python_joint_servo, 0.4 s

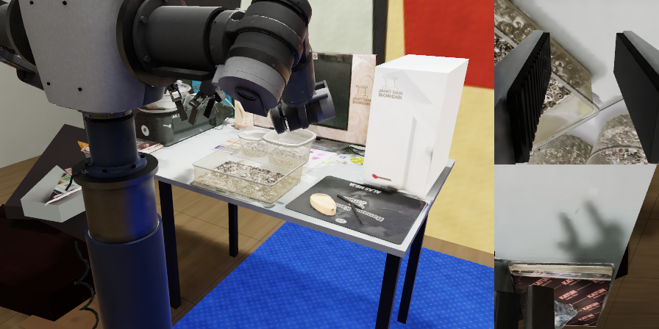R joints -40 103 56 -84 43 111 143, 402 89 181, -3 43 -90, -100 -8 0, 73. L joints 31 80 -57 -89 120 -114 -6, 437 183 171, 4 -36 -93, 74 64 -22, 30. Camera -541 -698 539, 78 50 -39, 54 -84 0
right.servo_j([-0.706, 1.805, 0.970, -1.468, 0.744, 1.936, 2.503])
right.gripper.move(0.073)
left.servo_j([0.545, 1.402, -0.997, -1.558, 2.090, -1.990, -0.107])
left.gripper.move(0.030)

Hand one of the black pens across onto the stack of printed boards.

right.servo_j([-0.706, 1.805, 0.969, -1.465, 0.745, 1.936, 2.500])
right.gripper.move(0.074)
left.servo_j([0.404, 1.607, -0.820, -1.505, 2.200, -1.978, -0.005])
left.gripper.move(0.032)
